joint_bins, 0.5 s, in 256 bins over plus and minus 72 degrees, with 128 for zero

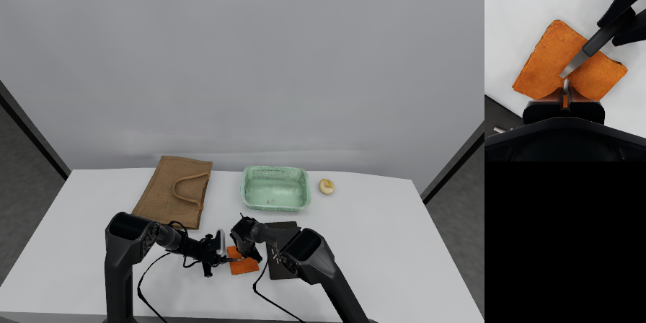R joints 41 137 -88 -4 44 91, 310 5 30, 4 -1 -100, 67 74 2, 4. L joints -16 123 -43 86 -33 -21, 280 91 48, 9 -61 -78, 99 10 4, 13. Camera -89 -12 989, 67 4 -74, 4 -100 -2

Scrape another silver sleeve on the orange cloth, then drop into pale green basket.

128 128 128 128 128 128 0 128 128 128 128 128 128 0
